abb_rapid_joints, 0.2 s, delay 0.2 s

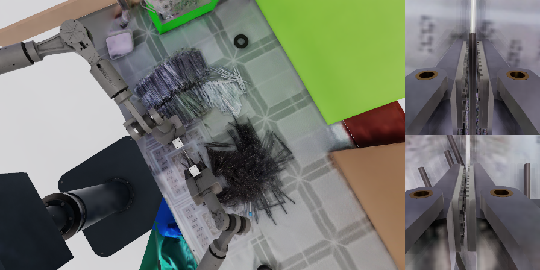R joints -66 85 82 -96 57 90 -52, 424 -86 28, 1 58 -82, 100 -2 -1, 1. L joints 5 89 -7 -73 -85 68 5, 426 15 18, 1 -15 -99, -100 1 -1, 5. Camera 466 -110 1049, 5 9 -99, 84 -54 -1
T_ROB_R: MoveAbsJ [-65.5,84.7,82.2,-96.0,57.3,90.1,-52.2], vmax, fine, tool0;
T_ROB_R: g_MoveTo 1.4;
T_ROB_L: MoveAbsJ [4.9,89.0,-7.2,-73.3,-85.2,67.9,4.9], vmax, fine, tool0;
T_ROB_L: g_MoveTo 5.4;

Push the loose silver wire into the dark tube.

T_ROB_R: MoveAbsJ [-66.5,84.7,82.9,-95.7,58.7,89.2,-53.6], vmax, fine, tool0;
T_ROB_R: g_MoveTo 0.0;
T_ROB_L: MoveAbsJ [6.1,86.5,-8.3,-76.2,-84.6,65.9,4.8], vmax, fine, tool0;
T_ROB_L: g_MoveTo 0.0;
